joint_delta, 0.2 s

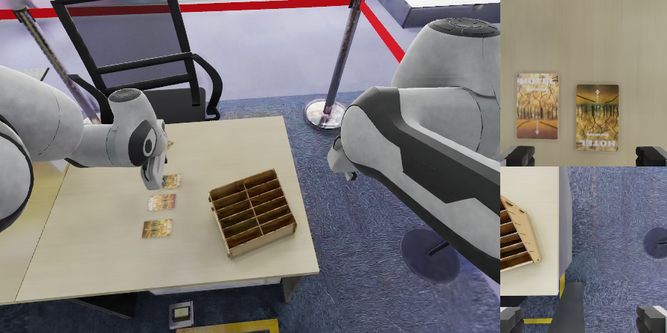R joints -3 -39 -5 -154 -4 115 40, 331 -301 311, 0 -2 -100, 0 -100 2, 78. L joints 4 21 -9 -126 4 146 -53, 549 200 85, -3 -2 -100, 100 1 -3, 69. Camera 57 -37 739, 59 -4 -81, -9 -100 -1

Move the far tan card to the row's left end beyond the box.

L485562519532528542482503
